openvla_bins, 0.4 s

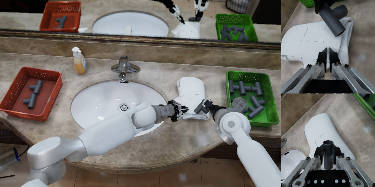R 289 38 1080, -8 -24 97, 76 62 22, 22. L 213 71 1108, 71 -4 70, 20 97 -15, 7. Camera 1001, 0 -56 -83

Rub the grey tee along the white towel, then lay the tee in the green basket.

129 107 148 128 128 128 37 129 129 128 128 128 128 14
